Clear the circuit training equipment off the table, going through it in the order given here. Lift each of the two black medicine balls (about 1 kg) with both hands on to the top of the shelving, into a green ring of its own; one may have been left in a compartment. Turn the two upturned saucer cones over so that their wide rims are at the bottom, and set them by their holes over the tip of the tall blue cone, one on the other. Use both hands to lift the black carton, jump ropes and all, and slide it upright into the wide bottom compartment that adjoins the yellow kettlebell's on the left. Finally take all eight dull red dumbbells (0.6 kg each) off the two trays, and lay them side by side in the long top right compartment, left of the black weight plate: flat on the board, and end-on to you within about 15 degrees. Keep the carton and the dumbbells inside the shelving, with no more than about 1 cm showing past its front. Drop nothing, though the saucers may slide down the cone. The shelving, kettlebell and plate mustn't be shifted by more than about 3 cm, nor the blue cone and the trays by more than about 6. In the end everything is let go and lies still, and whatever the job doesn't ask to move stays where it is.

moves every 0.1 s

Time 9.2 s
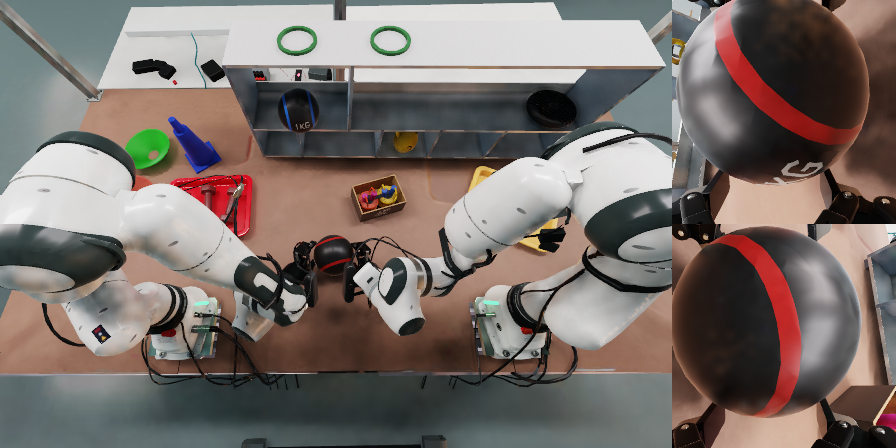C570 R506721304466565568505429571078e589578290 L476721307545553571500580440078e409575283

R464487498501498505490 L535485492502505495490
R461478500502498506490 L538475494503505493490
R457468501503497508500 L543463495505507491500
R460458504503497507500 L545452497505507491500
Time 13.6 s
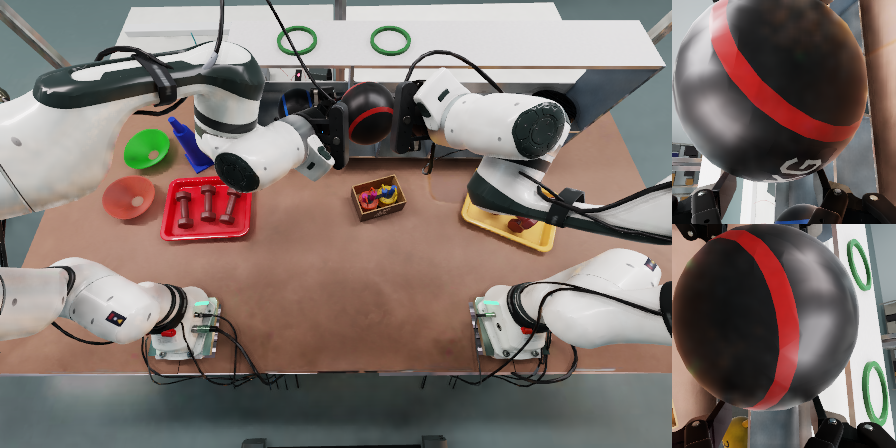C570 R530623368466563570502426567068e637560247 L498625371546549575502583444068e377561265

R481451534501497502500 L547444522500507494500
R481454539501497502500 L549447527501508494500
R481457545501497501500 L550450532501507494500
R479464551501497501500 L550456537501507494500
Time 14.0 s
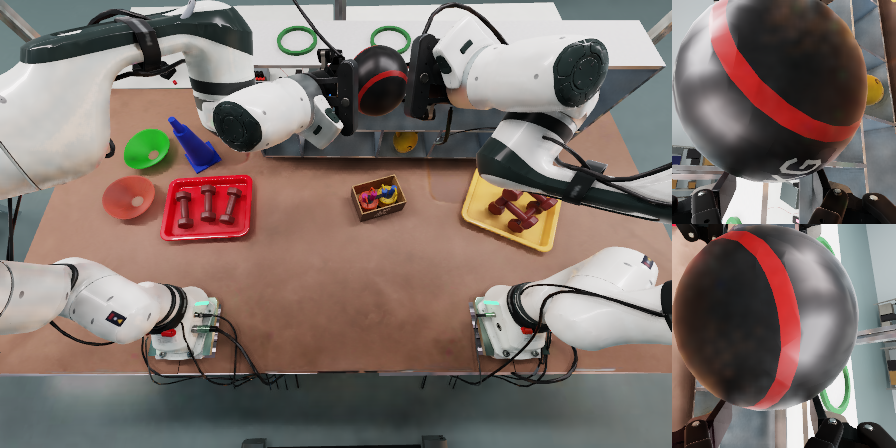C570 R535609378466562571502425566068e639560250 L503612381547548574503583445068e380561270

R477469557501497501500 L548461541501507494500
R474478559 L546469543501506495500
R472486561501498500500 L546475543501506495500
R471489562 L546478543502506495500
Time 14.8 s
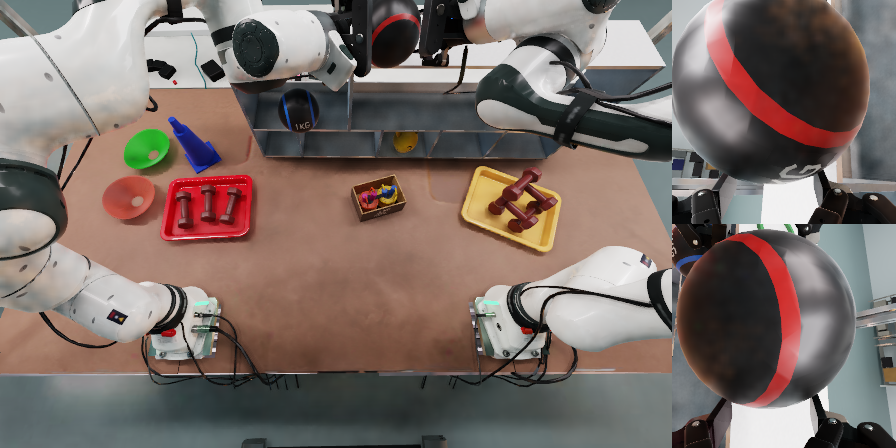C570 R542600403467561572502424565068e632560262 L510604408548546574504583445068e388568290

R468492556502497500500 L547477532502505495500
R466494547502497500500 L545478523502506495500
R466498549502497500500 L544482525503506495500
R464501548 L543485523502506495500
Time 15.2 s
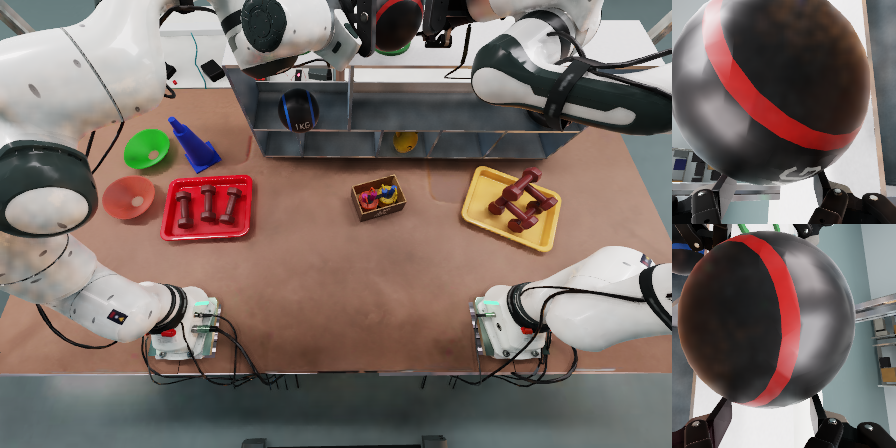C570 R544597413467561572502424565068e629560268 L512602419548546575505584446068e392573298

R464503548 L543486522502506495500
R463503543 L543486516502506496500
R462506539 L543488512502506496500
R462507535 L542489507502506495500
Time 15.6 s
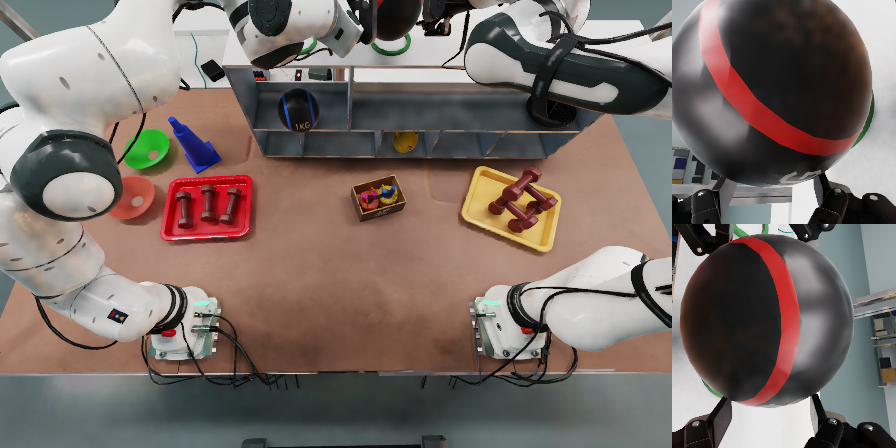C570 R545597422467561572502424565068e625561274 L513602428548546575505584446068e394578304

R462508531 L541489502502506495500
R462509529502498499500 L540489498502506495500
R462509527 L540488495502506495500
R462509525 L539487493502507495500
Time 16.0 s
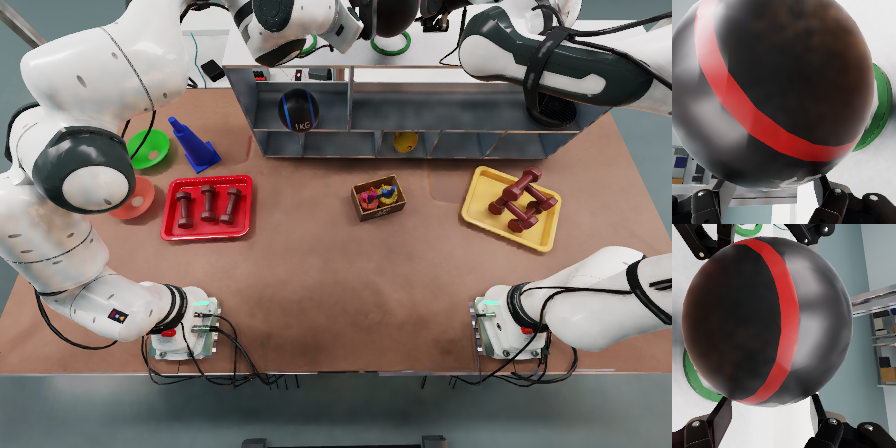C570 R544598426467561572502424565068e622562277 L513604433548546575505584446068e396581308

R462510525 L540487491502507495500
R463510525 L540487491502507495500
R463510524501497500500 L540487490502507495500
R463510522501497500500 L540486488502507495500
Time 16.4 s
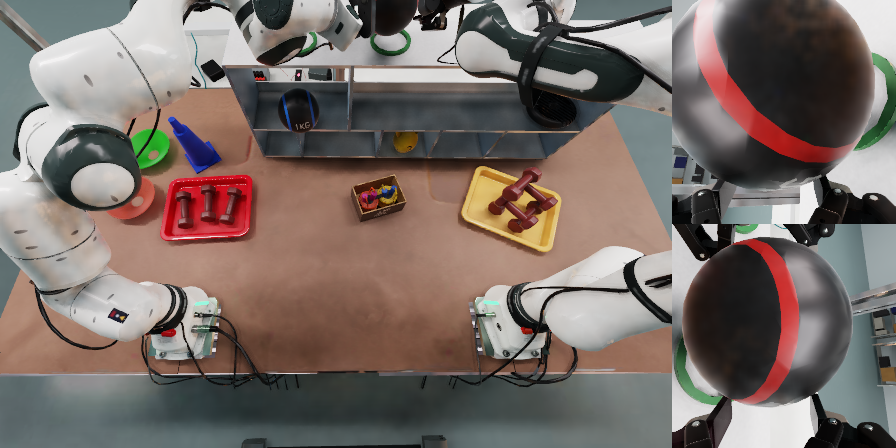C570 R544598428467561572502424565068e621563279 L513605435548546575505584446068e396583309

R463509519 L541486485502507496500
R464509517 L541485483502507496500
R464508516 L541485481502507496500
R464508515 L541485481502507496500
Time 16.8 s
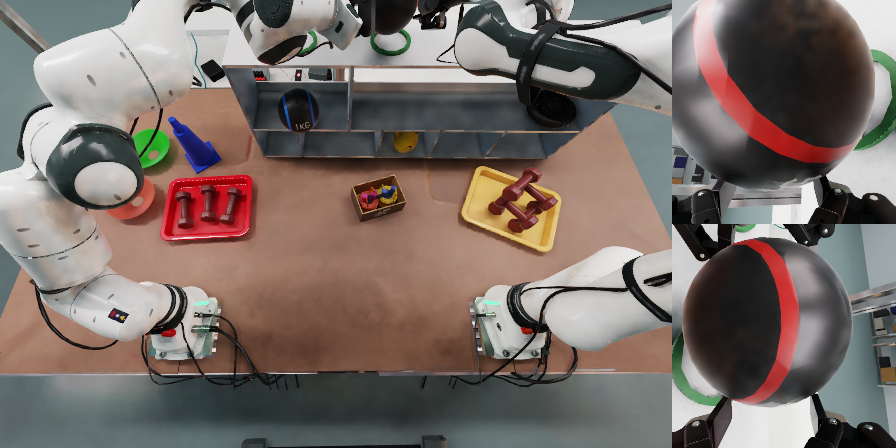C570 R544599429467561572502424565068e621563279 L513605436548546575505584446068e397584310

R464508515 L541485481502507495500
R464509515 L541485481502507495500
R464509515 L541485480502507495500
R464509515 L541485480502507495500
R464509515 L541485480502507495500
R464509515 L541485480502507495500
R464509515 L541485480502507495500
R465510511 L542488481502507495500
R466510507 L543490482502507495500
R470516509 L547495483502507495500
R473521511 L550500485502507496500
R477526513 L553505486502507496500
R480529515502497500500 L556507487503506496500
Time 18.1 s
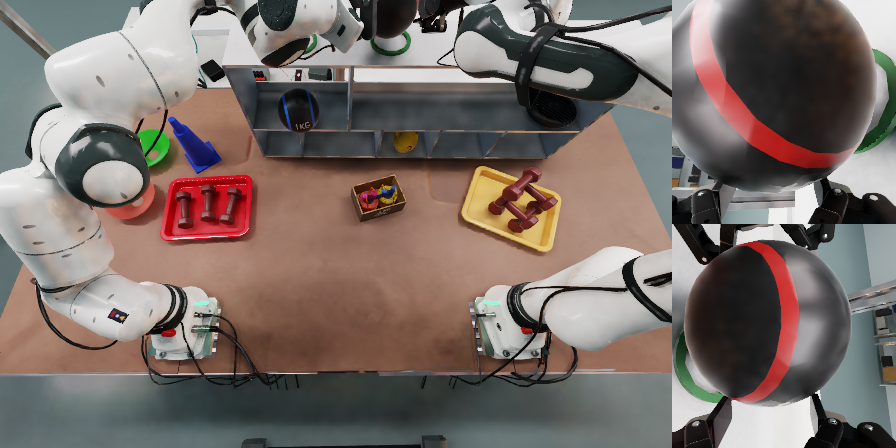C570 R546601429468562572502425566068e621563279 L515608437548547574505583444068e398586312

R480529516502497500500 L555506487504506496500
R478528516503497500500 L553504486504506496500
R474526515502497499500 L549502484504506496500
R470524513502497499500 L545501483504505496500
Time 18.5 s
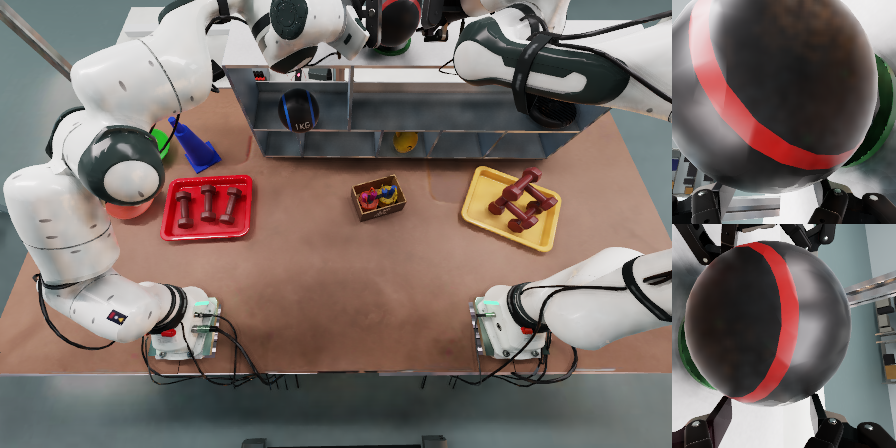C570 R549607430468562571502425566068e621563280 L518614439548548573505582444068e400589314

R470522511502497499500 L539500484504505496500
R471522509501497499500 L535502485503504497500
R478518507501498500500 L526502488503502498500
R486513505 L518502492502500499500
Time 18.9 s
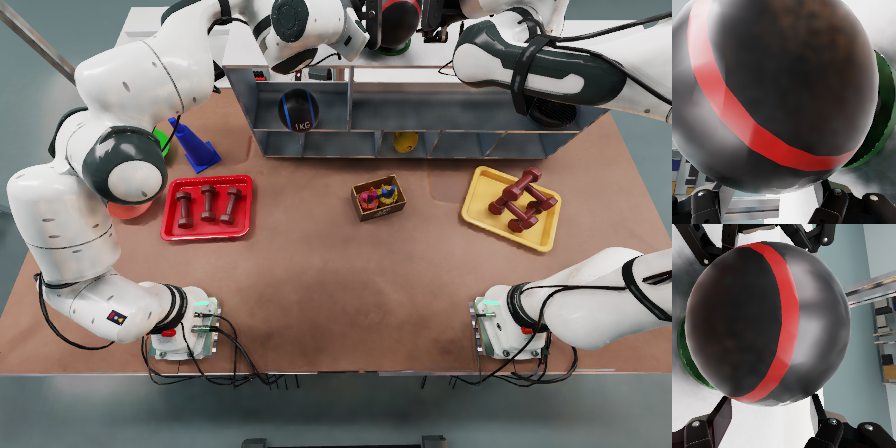C570 R549608430468561572502424565068e621563280 L518615439548547574505583444068e401590314

R494509503 L509500492
R502506501500499500500 L501499492502499500500
R509503499 L494497490
R516502497 L487494487
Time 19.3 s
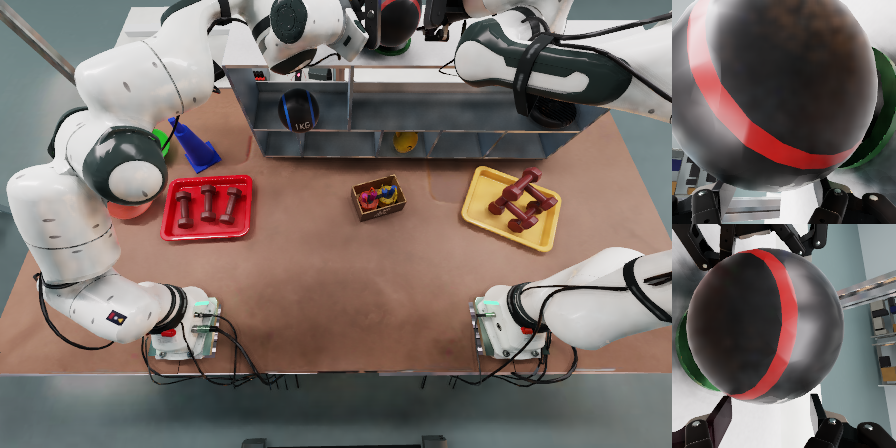C570 R549605430466560573504424565068e622563279 L518614439549546574506583445068e400590314

R517505497 L484495486
R516510498499500497500 L482498486
R511515500499500496500 L485503489500498502500
R506518503498499496500 L489507490
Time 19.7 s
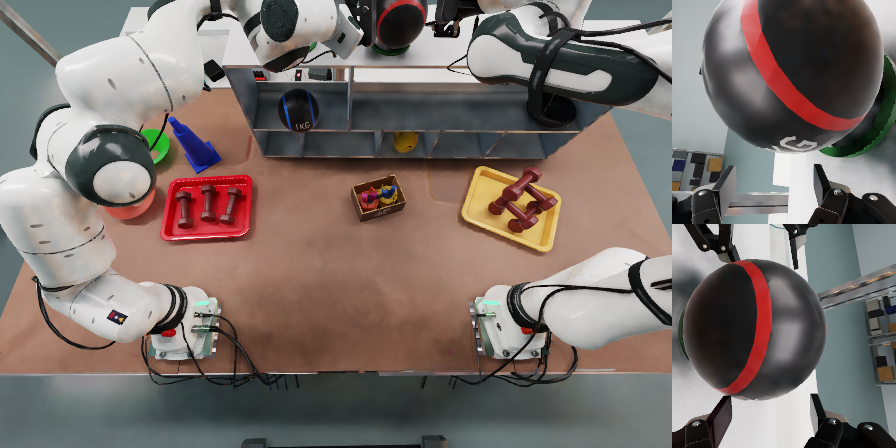C570 R553602428465559573505423564068e624562276 L515611438550545574506584446068e398586312

R503520505498499496500 L493509492
R503520506498500496500 L495509493
R502520507498500496500 L496509494
R502520507499500496500 L496508494
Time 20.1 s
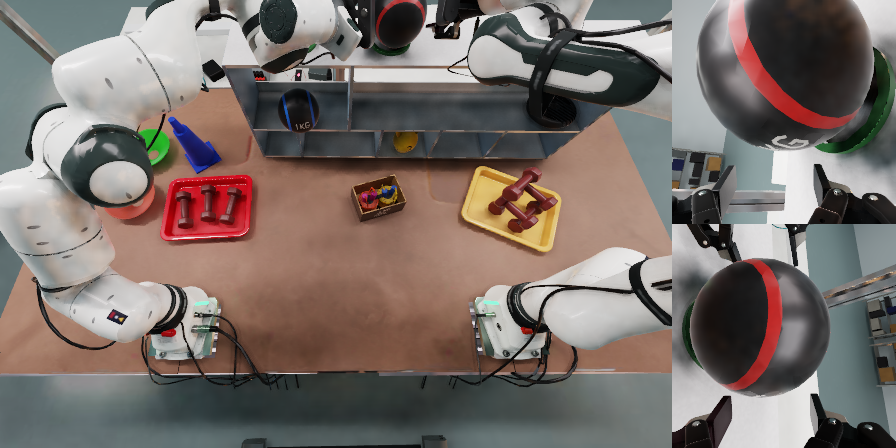C570 R553603427465559573504424564068e625561275 L515612437549545574506584445068e398585311

R502518507499500496500 L496506495
R501513508499500496500 L498502495
R500508508 L499500496
R499503507 L501499498
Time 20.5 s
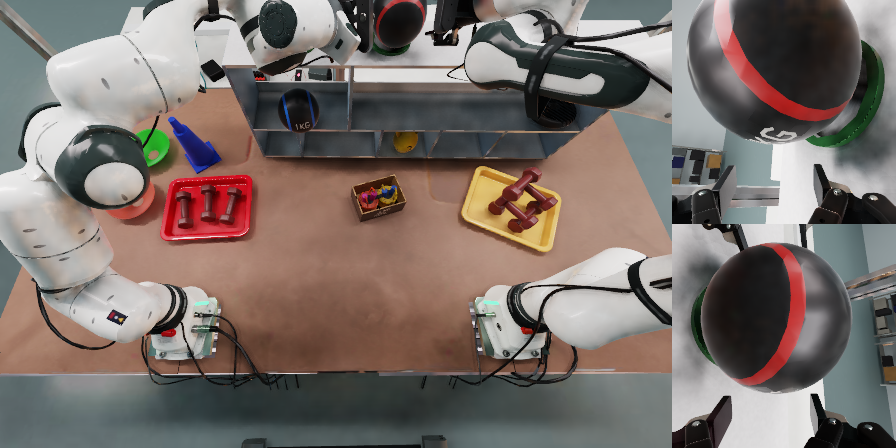C570 R554608428467561572502425566068e624562276 L513613436548546575506584445068e397584310

R498498506
R498495505
R499495503 L501501502
R499498502 L501501502
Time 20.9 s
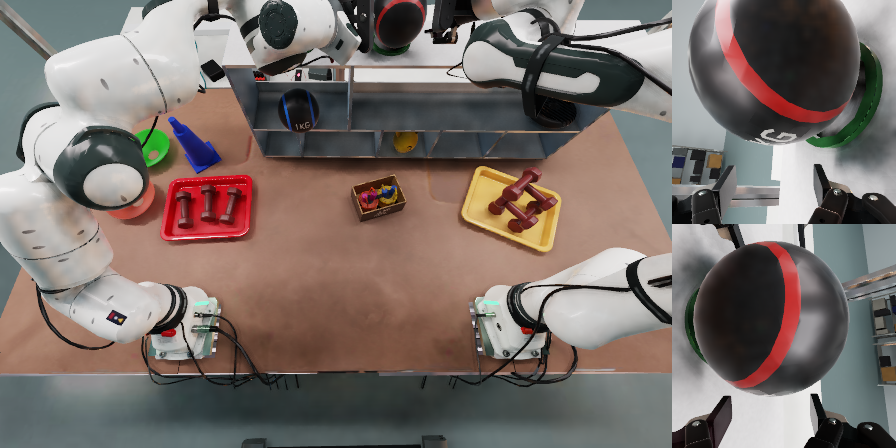C570 R554607429467561572501424565068e623562277 L513613435548545575506584446068e397584310

R500500500 L501501502
L501501502
L501501502
L501501502
L501501502
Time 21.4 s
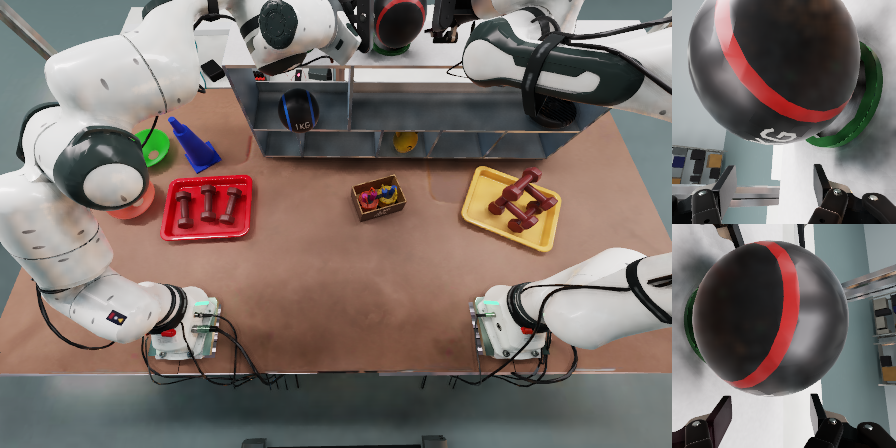C570 R554607429467561572501424565068e623562277 L513613435548546575506584446068e397584310

L501501501
L502500501
L502500501
L502500501
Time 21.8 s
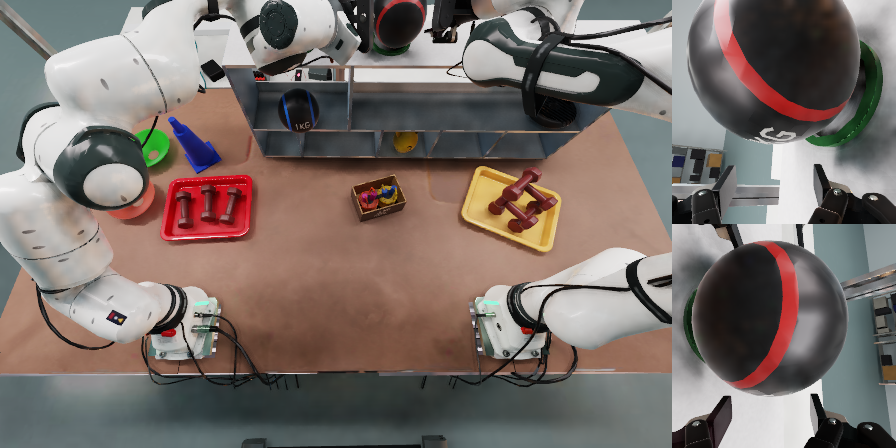C570 R554607429468561572501424565068e623562277 L513613435548546575506584446068e397584310

L502500501
L502500501
R503496496 L499497497
R505492492 L496493494
R512482483 L488484483
R518471473 L479475473
R523462463 L470469462501501501500
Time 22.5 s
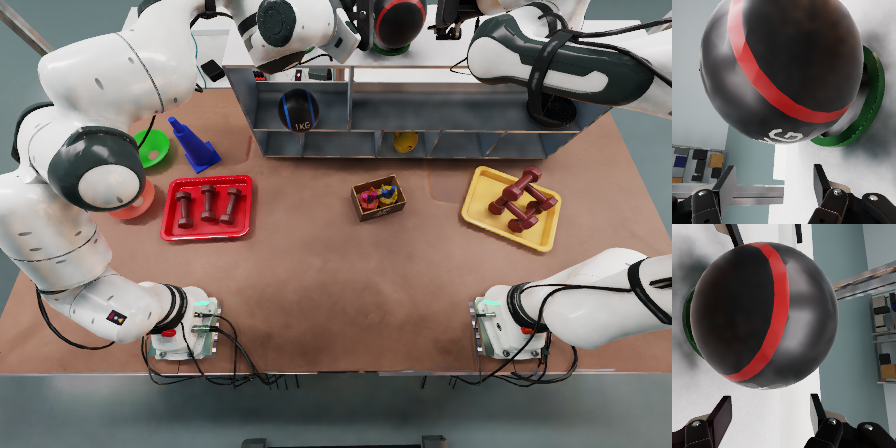C570 R556603428468561572501424565068e625561275 L513610434548545576506584447068e396581308

R526457455 L462469453500501503500
R511459451502502500509 L457485444502503511509
R496463450505505499509 L454502438504505520509
R466469454508508498509 L454525431507509532509
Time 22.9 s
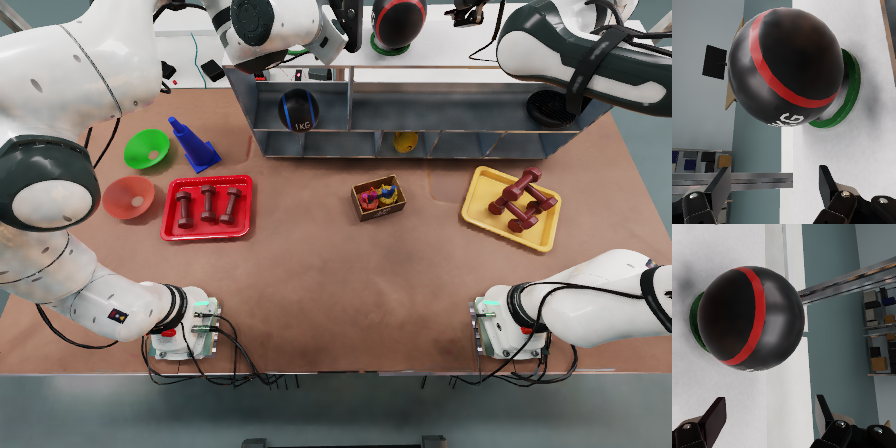C570 R559590420471559575503422563076e630560267 L506602424547545576500586449076e390573298

R444473459510509497500 L452540428510511541500
R428480468511509497500 L450548430512512546500
R422481477511508498500 L448549434513513548500
R424498488510505500500 L446546441513514549500
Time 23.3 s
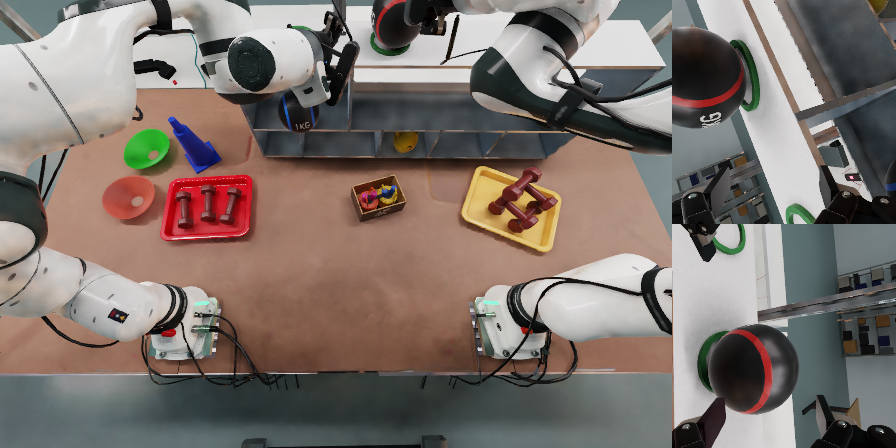C570 R537582406483549585506414551077e625560263 L495616405534553577454581464077e384565283

R426515497508501502500 L445543446513515549500
R439545503504497503500 L445541451514515549500
R450566505500494503500 L445540454514516549500
R462580501497492503500 L446538458513516548500
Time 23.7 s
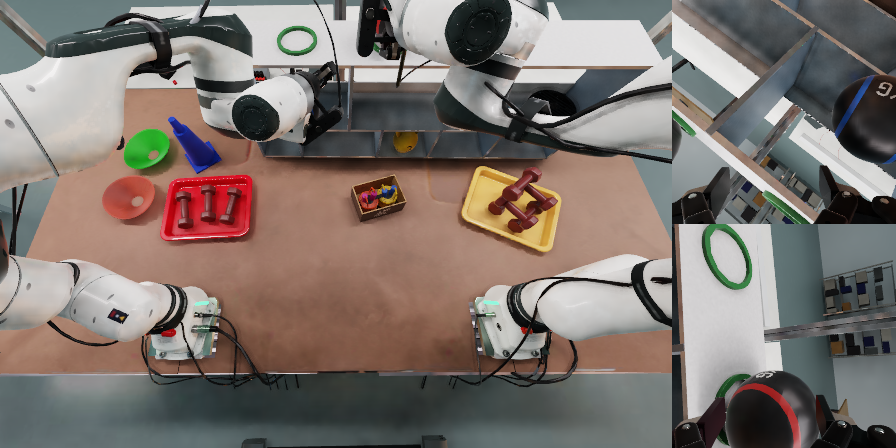C570 R519594406482544588508412546077e619561271 L483628394520555581417554484077e380562273

R469587495496490504500 L446537460513517548500
R474590486494489504500 L445535465513517548500
R476591479493489504500 L445534467513518548500
R474588472492489504500 L446533470513518548500
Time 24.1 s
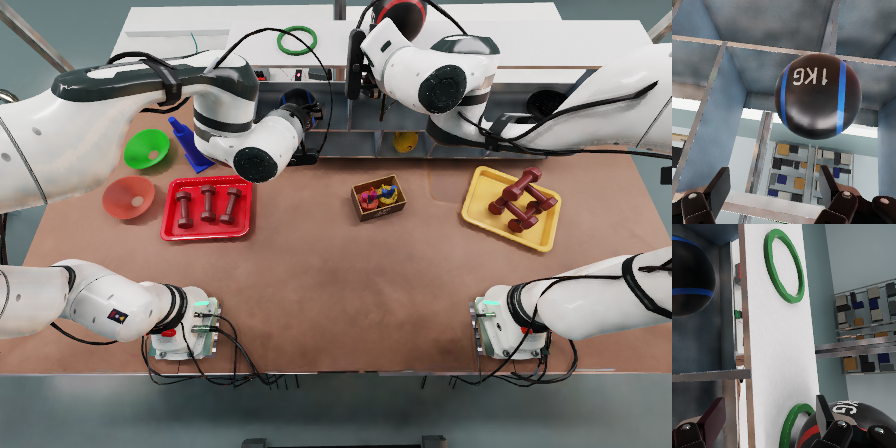C570 R511620405473547584508414550077e615564279 L471639387510550586401511506077e377561266

R470586468491490504500 L447532473513518548500
R466584465491490504500 L448531476513518548500
R462582463491490503500 L448530479513519548500
R462572473492491503500 L449529483513519547500
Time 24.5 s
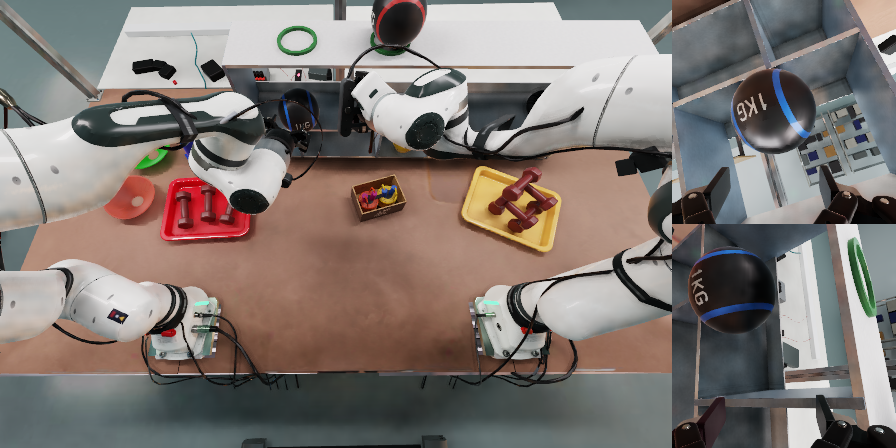C570 R503644398465551579507418557077e611567287 L460649383507541591410464523077e376560262

R464562484493492502500 L449529486513519547500
R470542496495494501500 L449529489513519547500
R475527503497495501500 L450529490514519547500
R481514502498496501500 L452528492514519546500
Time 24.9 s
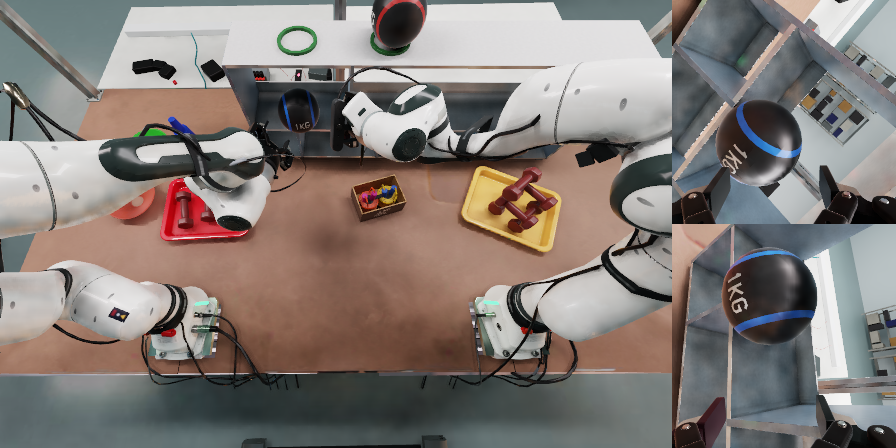C570 R498658398462554575506420560077e607572294 L450658382510530595440426530077e376560261

R485506497499496501500 L454528493514519546500
R488503493499496501500 L462526501511515538500
R490501490499496500500 L469524509508511531500
R491502489499496500500 L480520513504506521500
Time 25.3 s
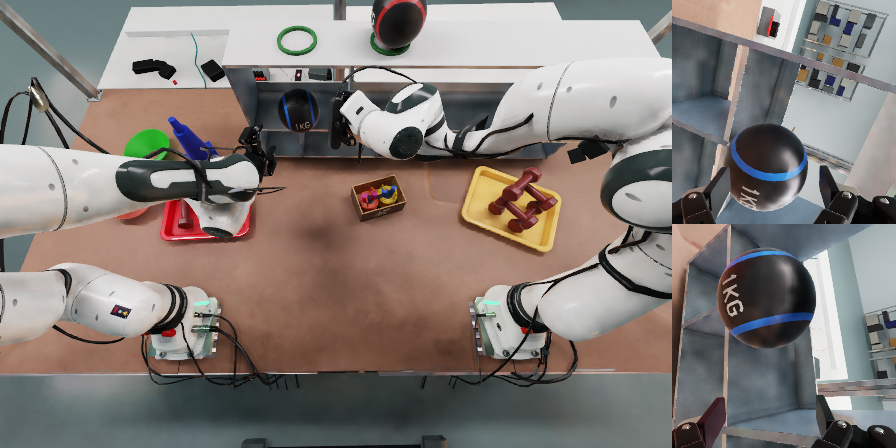C570 R496658399462553575507420560077e606573296 L442662384517521596473407525077e376560263

R491503489499496500500 L487519515501503513500
R493503491499497500500 L491517511499501509500
R497503494 L493514507498500506500
R500503498 L492511503498500506500
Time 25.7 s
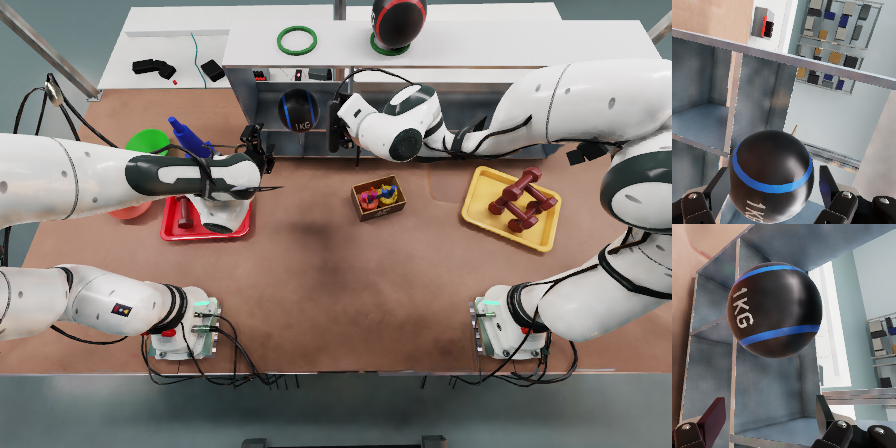C570 R494658397459554574505421561077e606573296 L441665387518521596478406525077e377561267

R502503500 L491509501499500505500
R502502501 L490509500499500505500
R502501500 L489509500498499505500
L490509499498499505500
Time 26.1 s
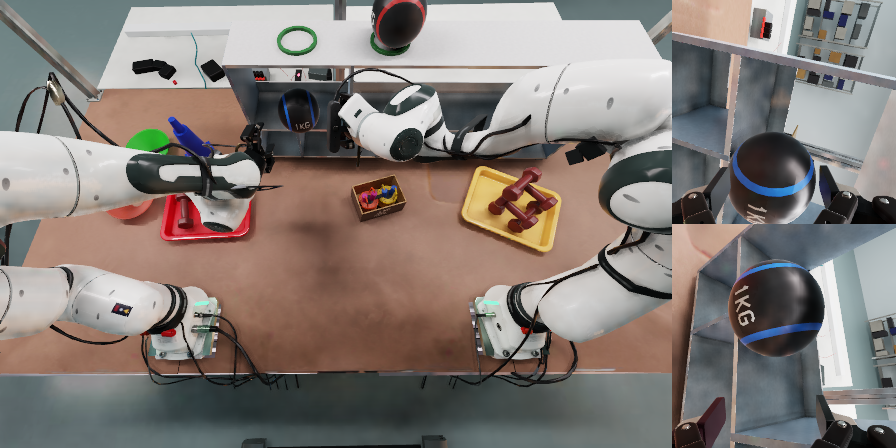C570 R494659397459554574505421561077e606573296 L440665388517521596481405525077e377561268

L492508498498499503500
L496505497
L498503496
L499501496
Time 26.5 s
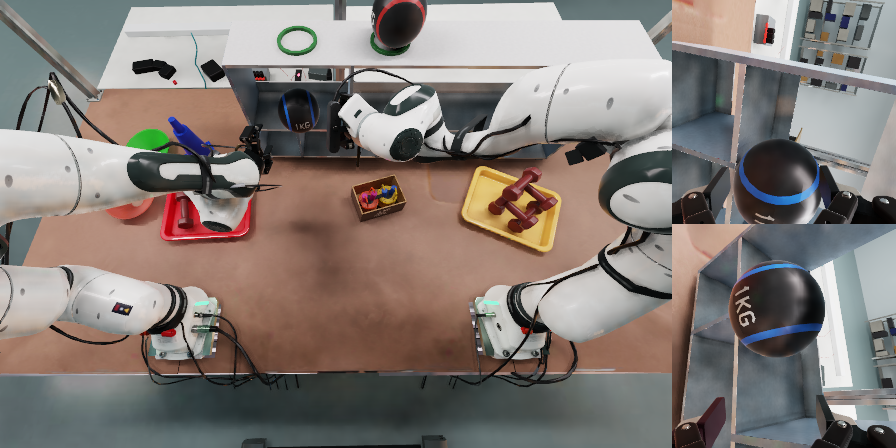C570 R494659397459554573505421561077e606573296 L439667388517523596483405526077e377561268

L499499497
L500498498
L500498498
L500497499
L499497499
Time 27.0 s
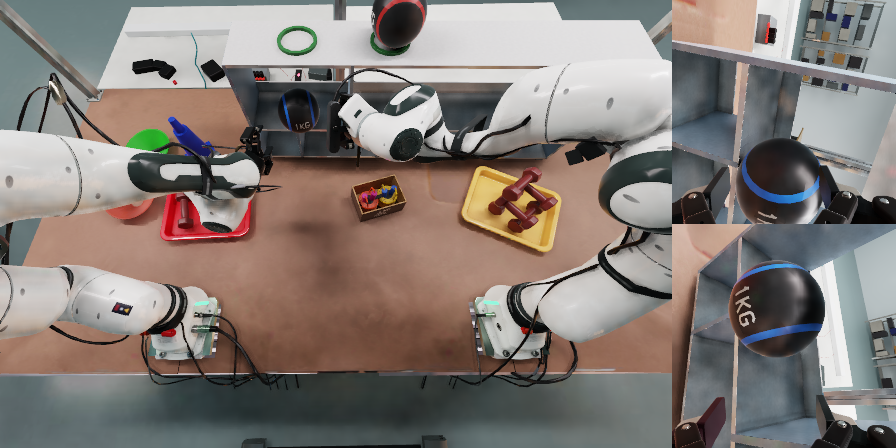C570 R494659397459554573505421561077e606573296 L439668387517524596483405526077e377561268

L499497500
L499497500
L499497500
R499503504 L500498505
R496506508 L501499511
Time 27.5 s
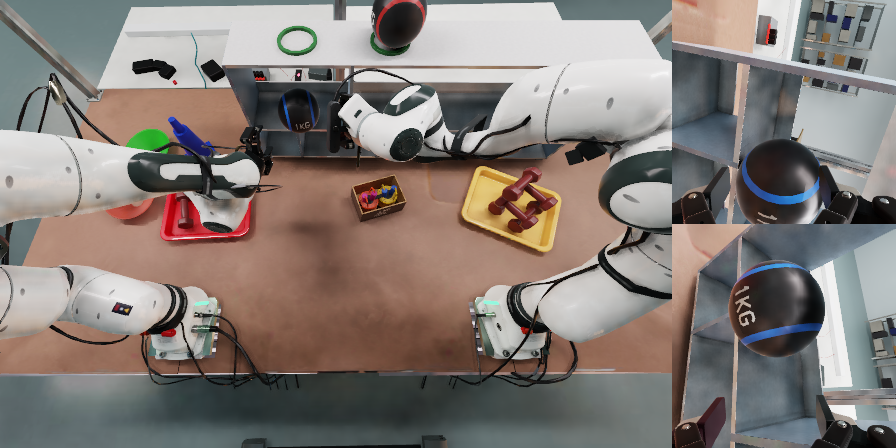C570 R494659397459554574505421561077e605574296 L439668388516524596482405526077e378561268

R489514520 L503502526
R481522531 L506505540
R473528541 L510511552
R467533548 L513519560
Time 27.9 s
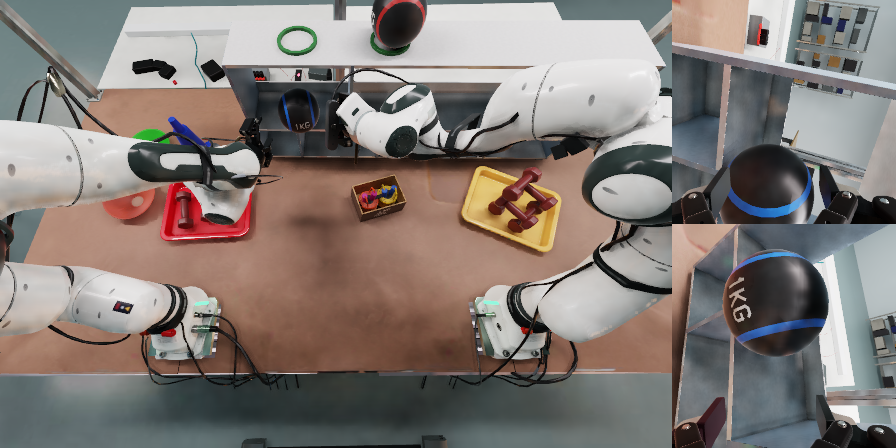C570 R492663403460555573506421562077e603578301 L439665395515522596482405524077e378562272

R465533547 L515525561499502500500
R465530545 L516527558
R467525540 L516526553
R470521537 L516523548
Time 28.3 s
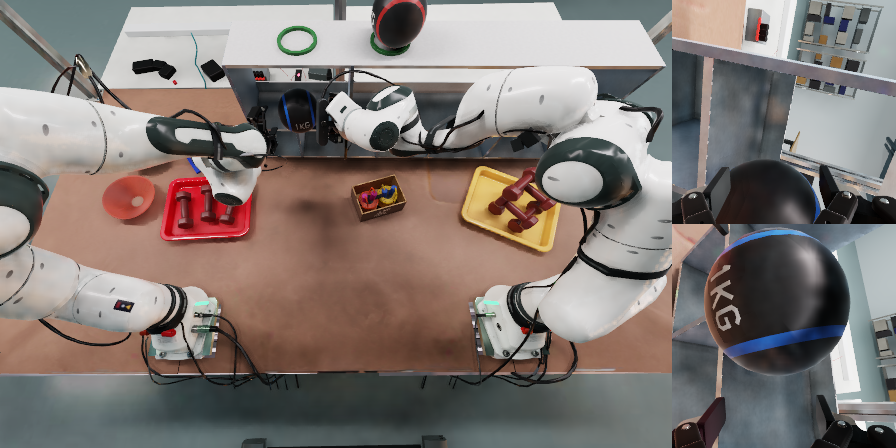C570 R485672413459555573505421562077e598588311 L442669409515523596481405525077e380565286

R475515530 L515519538
R480511525 L513516531
R486506518 L510514521
R491502513 L507512515
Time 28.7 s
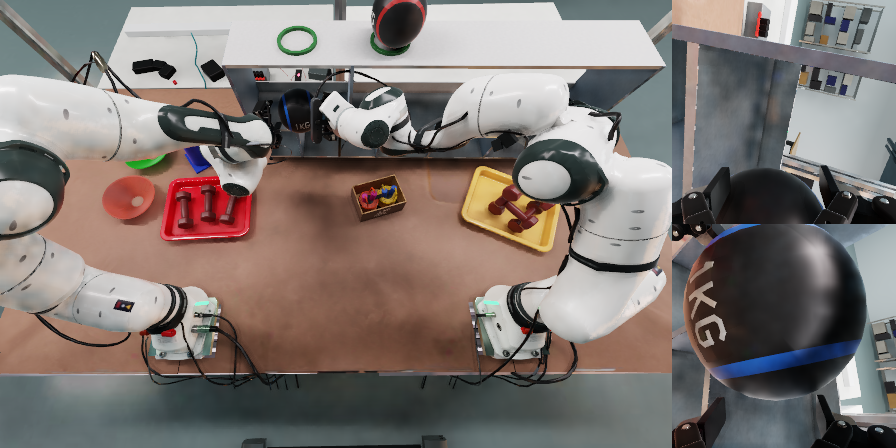C570 R481676418459554573505421561077e594595315 L444671415515523596481405525077e381568293

R494500510 L505511511
R495500508 L504510509
R496500507 L504510508
R496501507 L504510508
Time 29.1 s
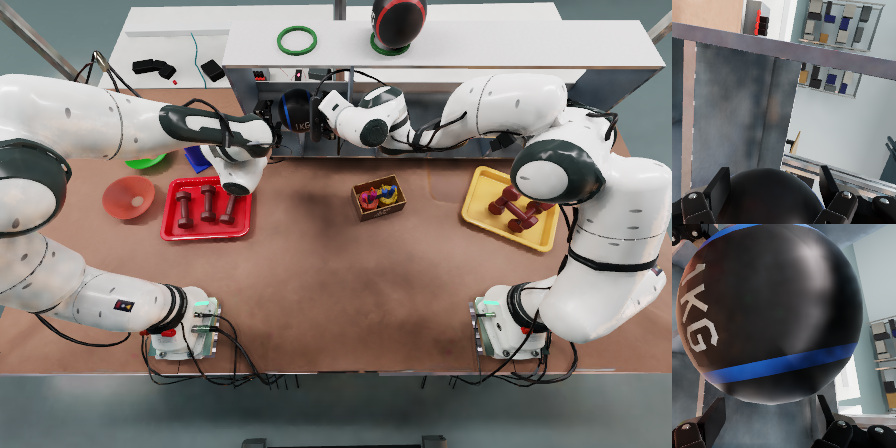C570 R480675419459554573505421561077e594596315 L444671416516522596482405525077e381568294

R496502506 L503510508
R497503505 L504508506
R498503503 L504505503
R499501501 L504501501
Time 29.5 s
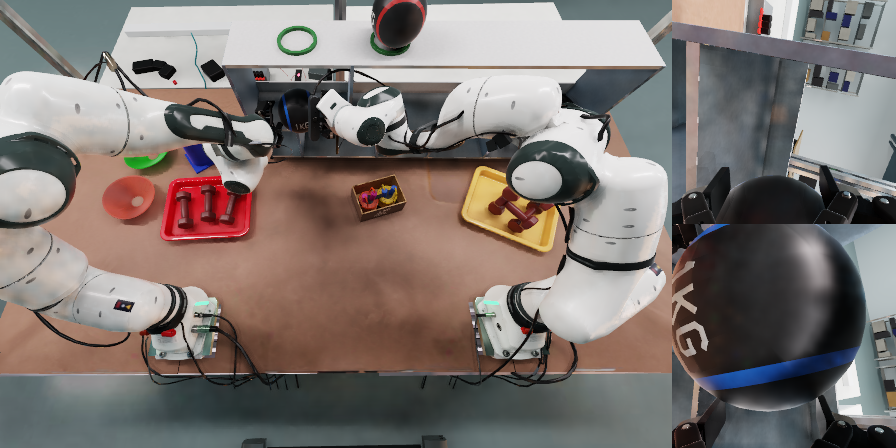C570 R480676420460554574505421561077e593598316 L445674418516523596483405526077e382570297

L503498499
R500498499 L501496498
R500498499 L500496497
R500498498 L499496497
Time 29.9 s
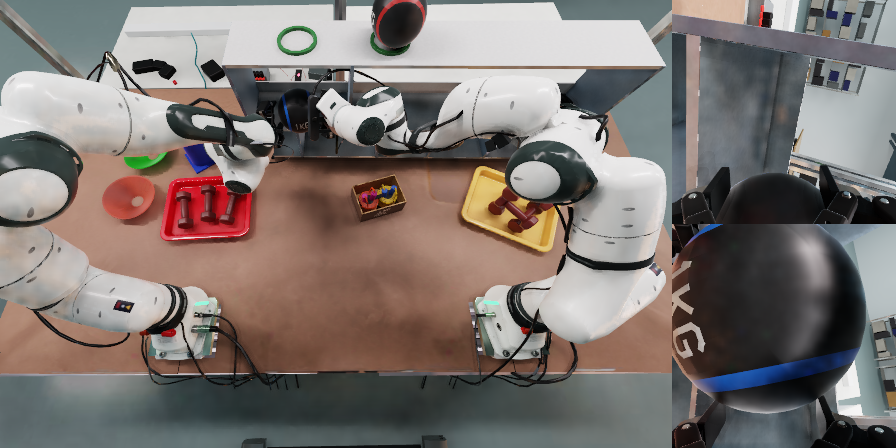C570 R479676421459554574505421561077e593598316 L446674418517523596483405526077e382570297

R501499498 L498496498
L498497498
L498497498
R502499499 L498497498
